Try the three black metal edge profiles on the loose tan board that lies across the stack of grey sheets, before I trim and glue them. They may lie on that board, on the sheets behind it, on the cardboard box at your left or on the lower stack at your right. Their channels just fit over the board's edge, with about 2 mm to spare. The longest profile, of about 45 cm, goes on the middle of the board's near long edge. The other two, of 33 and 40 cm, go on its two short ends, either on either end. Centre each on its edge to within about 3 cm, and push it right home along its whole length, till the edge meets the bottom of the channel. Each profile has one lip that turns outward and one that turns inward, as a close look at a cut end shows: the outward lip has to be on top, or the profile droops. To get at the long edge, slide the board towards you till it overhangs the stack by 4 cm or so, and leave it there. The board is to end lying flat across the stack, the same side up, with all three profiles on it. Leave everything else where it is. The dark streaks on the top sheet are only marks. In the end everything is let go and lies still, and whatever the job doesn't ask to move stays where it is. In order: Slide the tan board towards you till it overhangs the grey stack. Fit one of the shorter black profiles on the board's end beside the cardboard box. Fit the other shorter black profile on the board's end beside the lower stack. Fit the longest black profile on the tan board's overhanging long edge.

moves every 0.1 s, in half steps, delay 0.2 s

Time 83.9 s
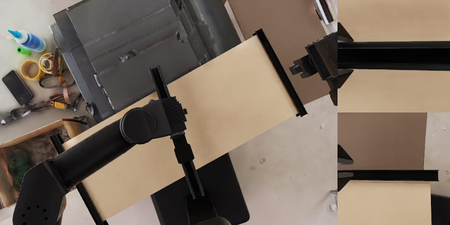C592 R595704284502600500412502453013e619609229 L497712247500600499405499468037e431633201

L500496500
L500496500
L500496500
L499496502
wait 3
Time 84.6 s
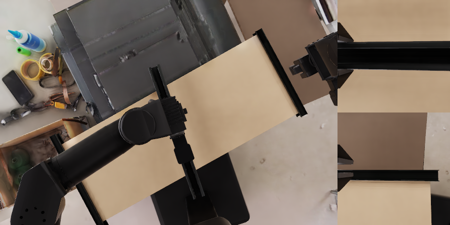C592 R595704284502600500412502453013e619609229 L497711247500600500405500468037e431632200

hold
L499498502500498500490e498500499
L497496505498488499490e498498499
L495494511496476496490e496496498
L489492517491466495490e496494498
L481492524488456494490e496494498
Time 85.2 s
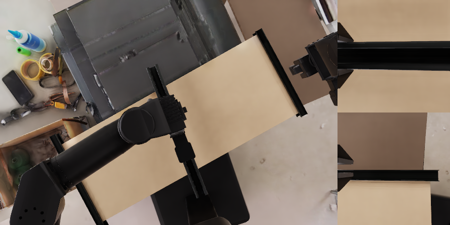C592 R595704284502600500412502453013e619609229 L497710247501600498408500462037e431632200

L476490526485446495490e496492498
L469490525482438495490e496492498
L463488524478434495490e496490498
L459488520473430495490e496490498
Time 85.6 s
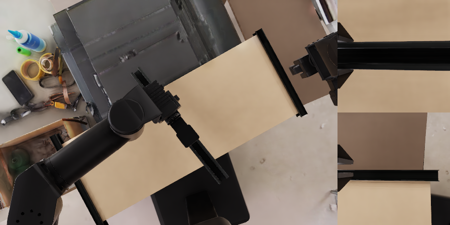C592 R595704284502600500412502453013e619609229 L494708251508599489426499433037e430631200

L454486515470428496490e496490496
L454486506467428499490e496490496
L455484500465426498490e496490496
L460482491463430497490e496488496
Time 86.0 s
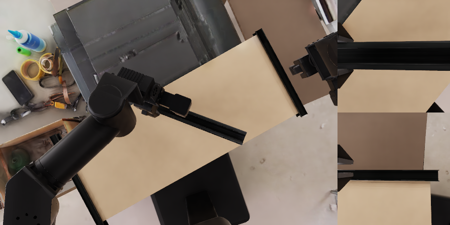C592 R595704284502600500412502453013e619609229 L487705254521595476467483407037e429629199

L463478484461434498490e496488496
L471474478459438497490e496490496
L480472477462444496490e496492496
L485472477462450496490e496492496
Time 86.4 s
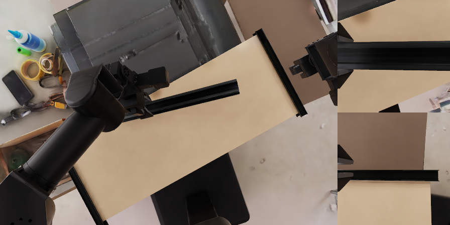C592 R595704284502600500412502453013e619609229 L480701251538585464514456411037e428627198

L489470477464456495490e497492496
L493472479470464496490e497492496
L497474483475472496490e497492496
L497480487481480497490e498496499
